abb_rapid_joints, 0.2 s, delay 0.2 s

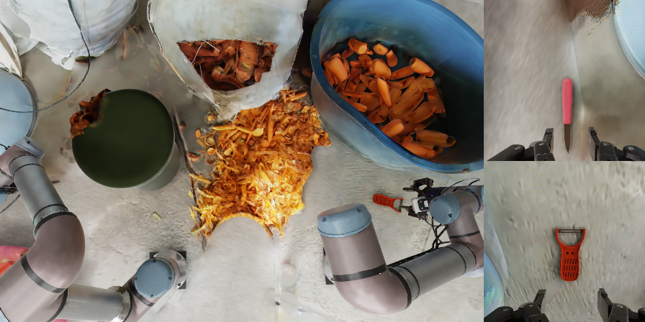R joints 13 -106 131 -98 -80 -151, 231 -539 134, 11 32 -94, -95 30 -1, 60. L joints 133 -70 96 -117 -90 129, 344 837 129, 0 0 -100, 100 9 0, 41. Camera 123 63 1345, 21 -2 -98, -3 -100 1
T_ROB_R: MoveAbsJ [12.8,-106.1,131.1,-98.1,-80.2,-150.7], vmax, fine, tool0;
T_ROB_R: g_MoveTo 60.4;
T_ROB_L: MoveAbsJ [133.4,-69.7,96.2,-116.9,-89.8,129.0], vmax, fine, tool0;
T_ROB_L: g_MoveTo 41.4;

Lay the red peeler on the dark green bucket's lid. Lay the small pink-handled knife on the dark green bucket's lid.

T_ROB_R: MoveAbsJ [14.1,-101.3,138.8,-110.7,-79.9,-149.4], vmax, fine, tool0;
T_ROB_R: g_MoveTo 60.2;
T_ROB_L: MoveAbsJ [134.5,-64.2,98.5,-124.6,-89.8,130.1], vmax, fine, tool0;
T_ROB_L: g_MoveTo 41.6;
